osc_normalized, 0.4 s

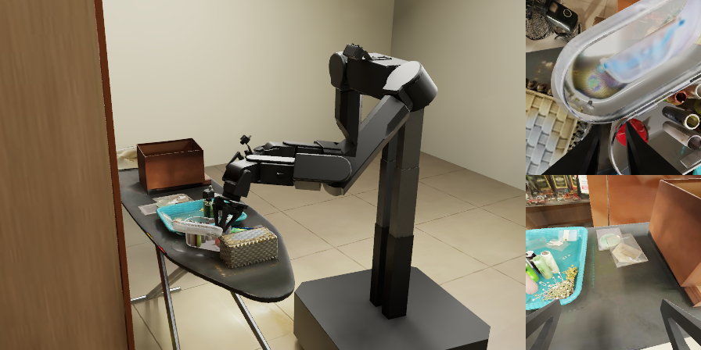R 449 -239 107, 93 -2 -36, -3 -100 -2, 99. L 612 171 84, 40 16 -90, 39 -92 1, 24. Camera 1033 1686 823, -32 -88 -34, -94 34 0

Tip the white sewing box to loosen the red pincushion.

[0.000, 0.000, 0.000, 0.000, 0.000, 0.000, -0.98, -0.004, -0.001, -0.061, 0.000, 0.000, 0.000, 0.54]
